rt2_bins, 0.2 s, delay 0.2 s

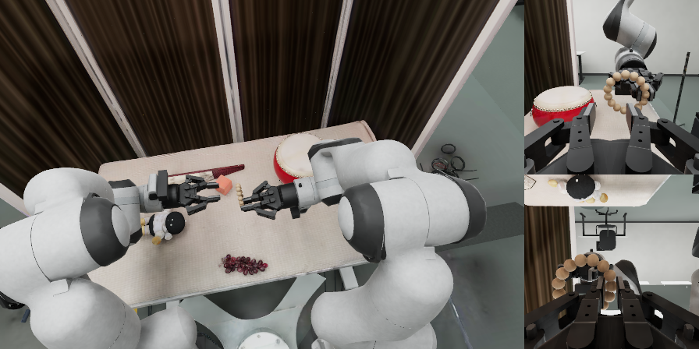R 383 0 240, -9 99 -9, -100 -9 0, 13. L 434 100 247, 7 -99 -10, -100 -7 1, 37. Camera -84 -26 1106, 55 -3 -83, -9 -100 -2

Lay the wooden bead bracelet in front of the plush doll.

0 127 130 129 132 128 128 255 128 123 128 122 128 128 145
